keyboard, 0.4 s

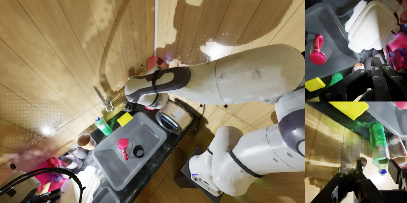R -168 552 386, -63 78 2, -1 1 -100, 46. L -350 516 -25, -7 98 20, -94 0 -35, 0. Camera 921, 0 79 61, 100 0 0

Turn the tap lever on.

R> a17 r19 w9 j3 x1
